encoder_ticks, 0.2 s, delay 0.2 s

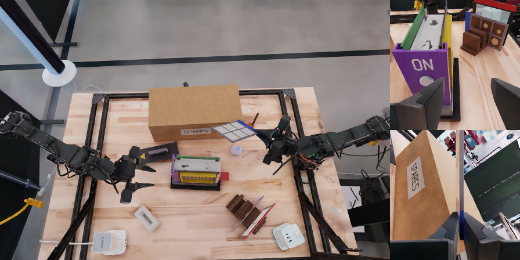R joints 16 22 15 -7 49 -41, 68 -228 213, 54 83 -16, 59 -24 77, 3. L joints -28 51 30 -6 -20 -10, -88 158 198, -8 -91 -42, -100 9 1, 43. Camera -291 9 1034, 41 -1 -91, -3 -100 -1
2232,2301,2223,1967,2601,1583,3,1731,2627,2385,1985,1821,1935,43

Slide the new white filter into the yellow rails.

2283,2260,2255,1855,2561,1655,0,1731,2627,2385,1985,1821,1935,44
